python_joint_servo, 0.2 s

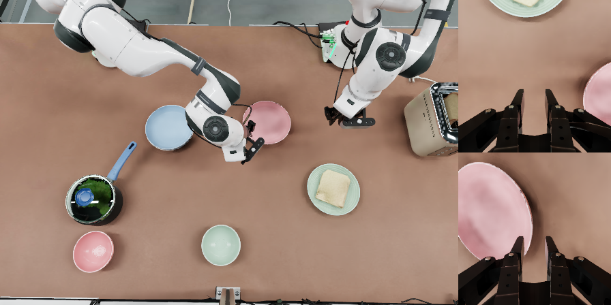R joints 25 53 30 -78 2 126 -5, 434 73 85, -30 29 -91, 68 -60 -42, 28. L joints -16 -10 -5 -149 -1 139 -21, 405 383 176, 0 0 -100, 2 -100 0, 28. Camera 834 9 1055, -33 0 -94, -1 100 0
right.servo_j([0.441, 0.920, 0.518, -1.370, 0.040, 2.206, -0.093])
right.gripper.move(0.028)
left.servo_j([-0.282, -0.179, -0.083, -2.594, -0.013, 2.417, -0.369])
left.gripper.move(0.028)

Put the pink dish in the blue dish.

right.servo_j([0.449, 0.961, 0.520, -1.310, 0.045, 2.170, -0.097])
